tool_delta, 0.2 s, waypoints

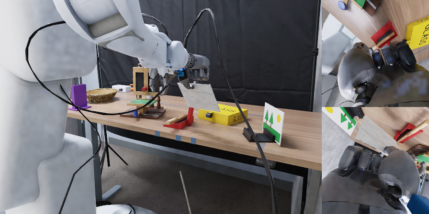R 124 139 918, 21 88 43, -72 43 -54, 0, tips -40 -161 228, -38 -166 228, -20 -146 137, 1 -147 132, 19 -153 122. L -13 185 1054, -25 97 6, 87 25 -43, 26, tips -35 152 232, -33 185 232, -8 146 136, 12 148 131, 31 154 121. Camera 336, 0 23 97, 100 -1 0

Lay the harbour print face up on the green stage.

R473516501502498489500 L506470486500490497502t500501500i500500500m500500500r500500500
